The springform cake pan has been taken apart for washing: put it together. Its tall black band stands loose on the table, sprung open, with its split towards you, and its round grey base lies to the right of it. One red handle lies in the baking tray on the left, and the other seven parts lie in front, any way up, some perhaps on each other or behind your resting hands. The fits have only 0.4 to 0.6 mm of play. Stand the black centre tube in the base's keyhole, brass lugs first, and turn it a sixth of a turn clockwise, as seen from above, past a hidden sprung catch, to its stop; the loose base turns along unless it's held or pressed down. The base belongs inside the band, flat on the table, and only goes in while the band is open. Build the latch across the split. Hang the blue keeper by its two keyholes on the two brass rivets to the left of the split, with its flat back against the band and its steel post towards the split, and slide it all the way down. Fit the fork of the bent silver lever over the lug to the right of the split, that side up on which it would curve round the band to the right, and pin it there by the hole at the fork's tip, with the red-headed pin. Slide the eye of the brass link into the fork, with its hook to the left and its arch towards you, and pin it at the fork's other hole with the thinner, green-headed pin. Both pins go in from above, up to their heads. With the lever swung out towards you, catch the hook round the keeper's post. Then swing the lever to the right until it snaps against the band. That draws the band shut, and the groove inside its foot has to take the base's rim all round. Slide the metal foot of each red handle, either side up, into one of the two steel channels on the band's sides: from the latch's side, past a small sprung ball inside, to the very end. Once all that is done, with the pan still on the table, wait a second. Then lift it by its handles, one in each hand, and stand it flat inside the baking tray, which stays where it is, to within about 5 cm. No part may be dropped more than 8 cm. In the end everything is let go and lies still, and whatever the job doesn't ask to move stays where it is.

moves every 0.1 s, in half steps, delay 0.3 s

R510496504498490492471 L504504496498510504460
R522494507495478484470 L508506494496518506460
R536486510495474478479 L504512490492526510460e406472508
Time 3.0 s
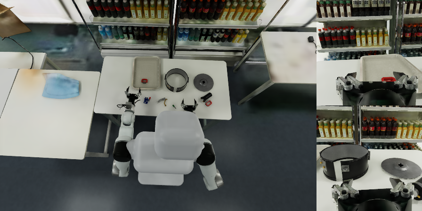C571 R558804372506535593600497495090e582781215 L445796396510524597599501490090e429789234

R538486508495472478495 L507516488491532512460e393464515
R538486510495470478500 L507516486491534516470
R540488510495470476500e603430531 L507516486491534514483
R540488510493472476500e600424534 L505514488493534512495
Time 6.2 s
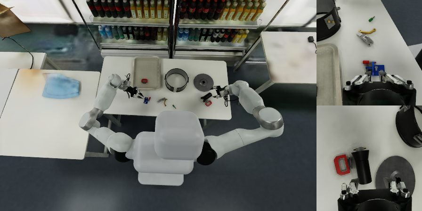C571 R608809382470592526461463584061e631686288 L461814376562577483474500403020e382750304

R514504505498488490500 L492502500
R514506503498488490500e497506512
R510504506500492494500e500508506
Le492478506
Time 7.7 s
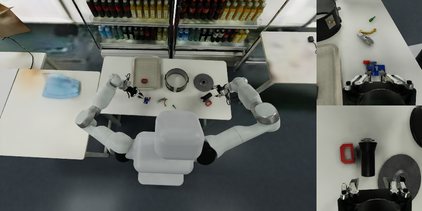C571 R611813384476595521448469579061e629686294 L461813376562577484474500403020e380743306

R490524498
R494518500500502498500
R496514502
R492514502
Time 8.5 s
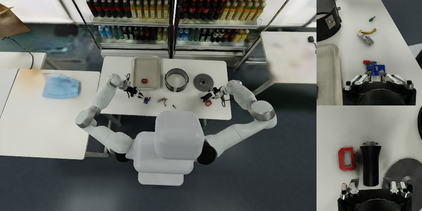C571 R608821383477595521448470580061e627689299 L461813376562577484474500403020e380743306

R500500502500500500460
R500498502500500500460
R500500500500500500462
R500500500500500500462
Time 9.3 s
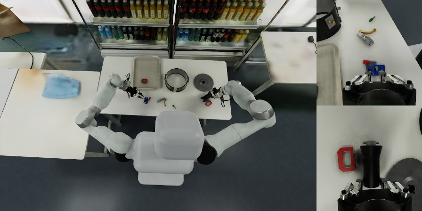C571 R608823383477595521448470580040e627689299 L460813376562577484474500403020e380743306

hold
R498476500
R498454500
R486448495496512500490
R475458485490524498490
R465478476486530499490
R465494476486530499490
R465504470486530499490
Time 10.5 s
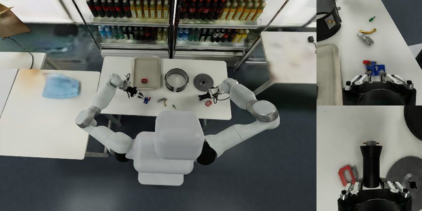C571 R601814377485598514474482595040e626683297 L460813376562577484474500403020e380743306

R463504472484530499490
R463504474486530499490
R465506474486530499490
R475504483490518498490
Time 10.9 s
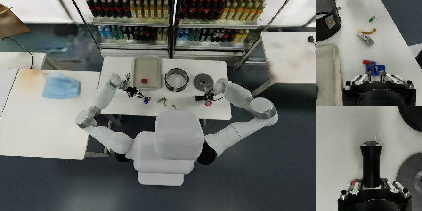C571 R594815372489599506498493600040e623681301 L460813376562577484474500403020e380743306

R482510491494510500490
R486516491494510500490
R488518491496510500490
R492510494498508500490
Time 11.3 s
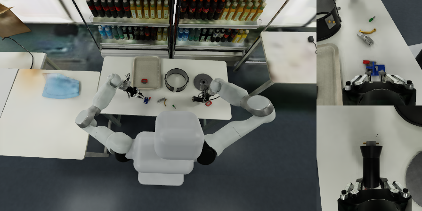C571 R589816368491600500515501599040e621681304 L460813376562577484474500403020e380743306

R494510496
R496512498
R498514500
R496514500
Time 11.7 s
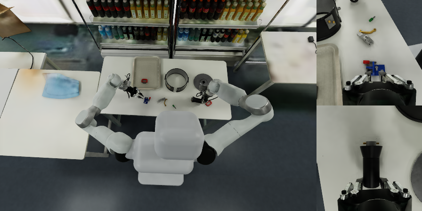C571 R587819367491600498521503598040e621683306 L460813376562577484474500403020e380743306

R496510500
R496502500
R496498502e492494506
R496498502e492494506
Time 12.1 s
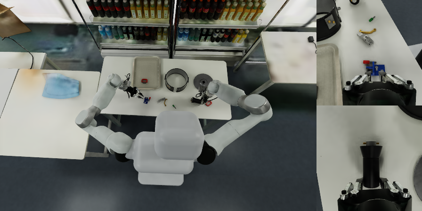C571 R587822366491600498521504598040e620684307 L460813376562577484474500403020e380743306

hold
hold
hold
R500498500500500500521
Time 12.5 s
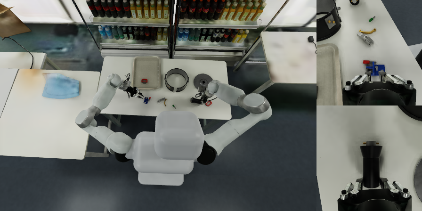C571 R587823367491600498521504598040e620684308 L460813376562577484474500403020e380743306

R500500500500500500521
R500500500500500500519
R500502498500500500506
hold
hold
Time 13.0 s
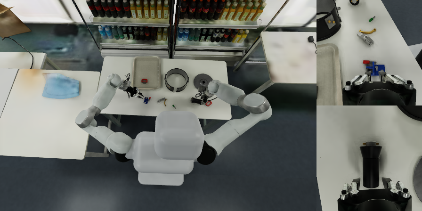C571 R587822367491600498521503598056e620683308 L460813376562577484474500403020e380743306

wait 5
R508478500
R514456499
R520452501507498512500
R522462499513498525500
R524482493513502529500
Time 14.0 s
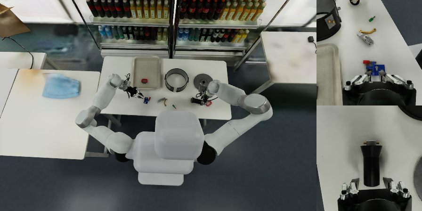C571 R588820366491600498521504598059e621683305 L460814376562577484474500403020e380743306

R518492495515500531500
R518498497515500531500
R522504495515500531500
R520504497515500531500
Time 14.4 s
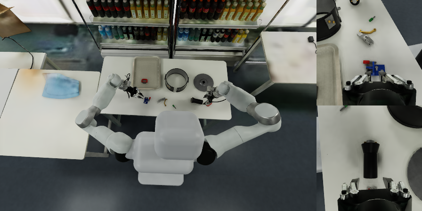C571 R590814366473596506519499598059e629685292 L460814376562577484474500403020e380743306

R522508493513500531500
R520506495515500531500
R522506497515502529500
R516506497507502518500
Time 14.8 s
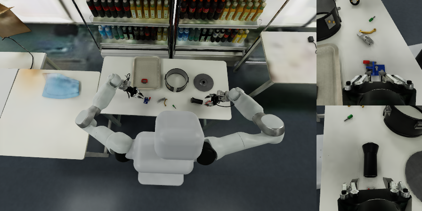C571 R592814365451585516519492598059e636694280 L460814376562577484474500403020e380743306

R516506497507500518500
R510500502513498525500
R518510495507500518500
R518512495507500514500
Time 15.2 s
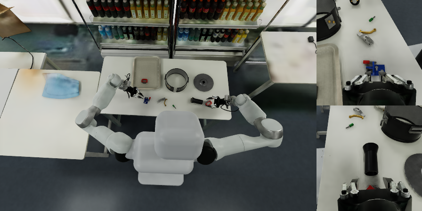C571 R595815364435573523521487597059e637700277 L460814376562577484474500403020e380743306

R512502501511500520500e500536510
R512508495505500512500e502530502
R510506498
R500498504
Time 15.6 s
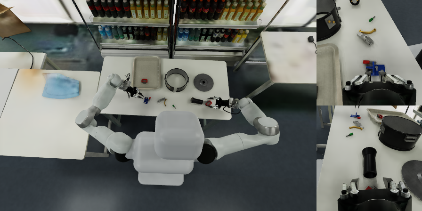C571 R596815364425560528522483596059e637704280 L460814376562577484474500403020e380743306

R500496504
hold
R500498504
R500498504
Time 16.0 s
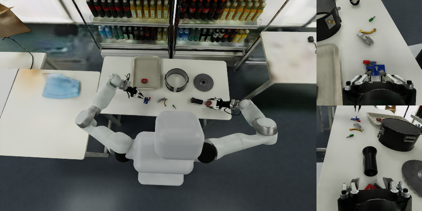C571 R597816363423557529523483596059e637707281 L460814376562577484474500403020e380743306

hold
R500496502
R500496502
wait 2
R478506509
R461512514
R462510508
R472510505e502514498
R474512507498498498500e502518496
R474510507
R478508507
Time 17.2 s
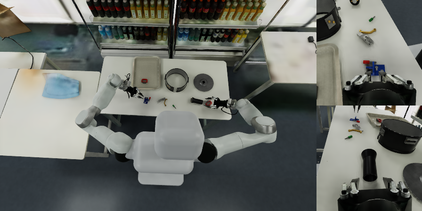C571 R592817365423557529523483596059e637707283 L460814376562577484474500403020e380743306

R488506501
R488506501
R488508503e502514496
R486510503e502516496
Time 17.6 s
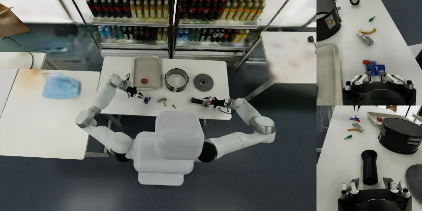C571 R588819367423558528522483596059e637710283 L460814376562577484474500403020e380743306

R488510503
R490510502
R494506502500500500460
R498502500500500500460
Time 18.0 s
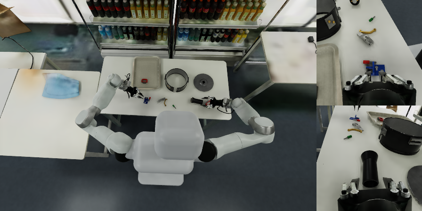C571 R586820367423558528522483596059e637711283 L460814376562577484474500403020e380743306

R500502500500500500460
R498502500500500500462
R500502500500500500462
R500502500500500500462
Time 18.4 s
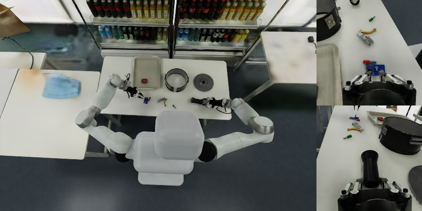C571 R585821368423557528522483596040e637712284 L460814376562577484474500403020e380743306

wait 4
R500476500
R500450500
R501430518503496486490
R502424534505492474490
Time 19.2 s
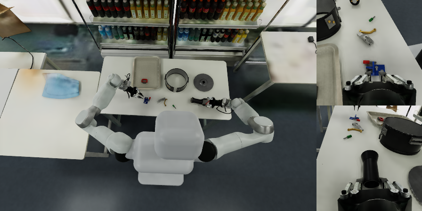C571 R585821367423558528522484596040e637711283 L460814376562577484474500403020e380743306

R498424548507490470490
R502440548504490466490
R502448546502490464490
R502448548504490464490
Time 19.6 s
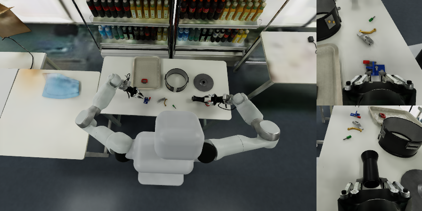C571 R587811370431568525517481597040e638707276 L460814376562577484474500403020e380743306

R502450548504490464490
R504452544502490464490
R504456544502490464490
R504462546502490462490
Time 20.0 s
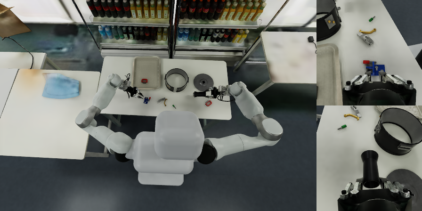C571 R590802379451584522505478597040e637702279 L460814376562577484474500403020e380743306

R504470544502490462490
R506476542502490462490
R510484540500490462490
R510488540500490462490
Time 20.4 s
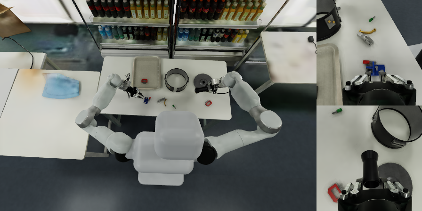C571 R592795388475595520493477597040e633694289 L460814376562577484474500403020e380743306

R512492542502490462490
R514498541500492462490
R514502539500492462490
R514506539500492460490
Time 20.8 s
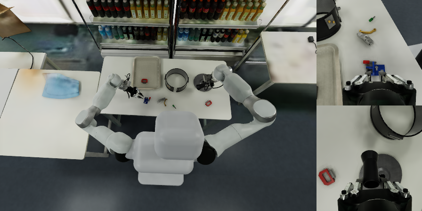C571 R594793396500598520480480596040e625687301 L460814376562577484474500403020e380743306

R516510537500492460490
R514512539500492462490
R511508522499496478490
R511506520499496480490
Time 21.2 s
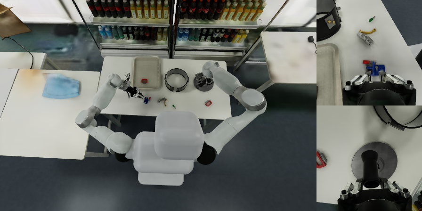C571 R597793405526594522469487594040e613682314 L460814376562577484474500403020e380743306

R517504523501496476490
R507506522499496478490
R509504514499498484490
R511500516501498488490
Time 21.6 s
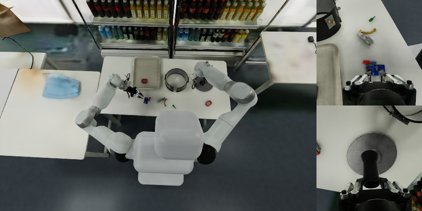C571 R599795410542588523464493593040e603681323 L460814376562577484474500403020e380743306

R511502514501498488490
R509502514501498486490
R509502514499498486490
R509500514499498486490
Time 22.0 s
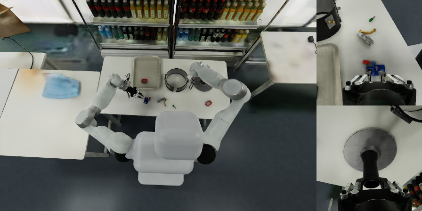C571 R599796414551583525461497592040e596682329 L460814376562577484474500403020e380743306

R508498510500498490490
R506498504
R506496502
R504496500
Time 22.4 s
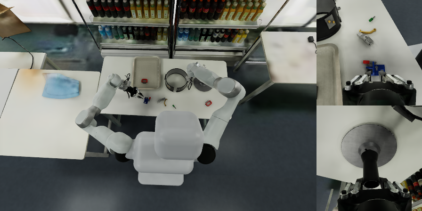C571 R600796416557578525459501591040e591683332 L460814376562577484474500403020e380743306

R504496500
R502498500
R502496500
R502496500
R502498500
R502498502
R502496502
R502496500
R504498500
R504498500
R502496500
R502496500
R502498500
R502498502
R502496502
R502498500
R502498500
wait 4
R506508502500502504490
R510518504498504508490
R510522504498504508490
R502518504
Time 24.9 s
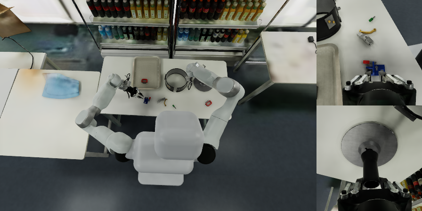C571 R601796416558577525459501591040e591684333 L460814376562577483474500403020e380743306

R498516502
R496512500
R496508500500510502490
R496510498500518502490
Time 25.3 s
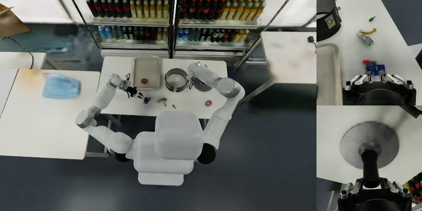C571 R603800417556579524460501592040e592686333 L460814376562577483474500403020e380743306

R498510498500524502490
R498512498500526502490
R500508498500528500490
R500506498500528500490
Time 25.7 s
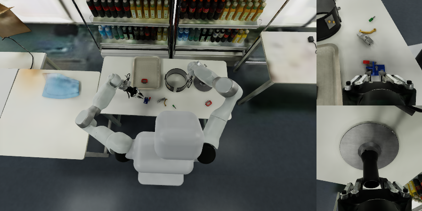C571 R603801417558579519468500595040e590688335 L460814376562577483474500403020e380743306

R500506498500528502490
R500506498500528502490
R500506498500528500490e457522520
R498506498500528500490e453524520
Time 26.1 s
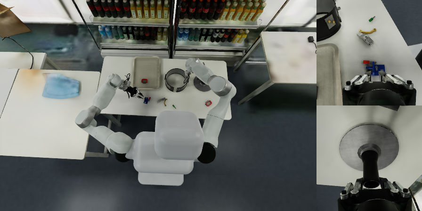C571 R602801416560579508488500599040e584693338 L460814376562577483474500403020e380743306

R500506498500528500490
R500506498500528500490
R500508500500522500490
R500512500500516500490
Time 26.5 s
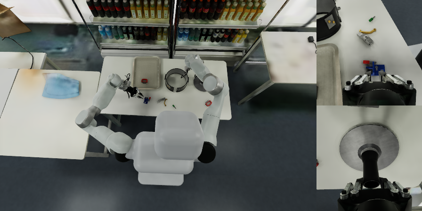C571 R602801415560580496508500600040e577697342 L460814376562577483474500403020e380743306

R500510500500508502490
R500510498
R498510496
R498510496e494498502
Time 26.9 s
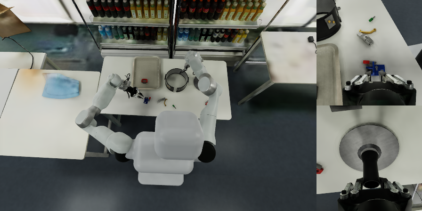C571 R602802415560579487521499598040e571703344 L460814376562577483474500403020e380743306

R498510496e494498502
R498510496
R498510496
R498506496
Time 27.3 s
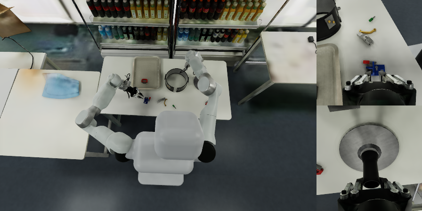C571 R603802416559580487522499598040e571703344 L460814376562577483474500403020e380743306

hold
hold
hold
hold
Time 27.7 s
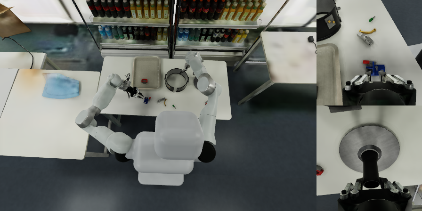C571 R602803415559580487522500598040e571703344 L460814376562577483474500403020e380743306

R500500502500486500514
R498500502500472500513
R498500502500464498511
R496498500500462500500
R496500498498460500500
R498498498498460500500
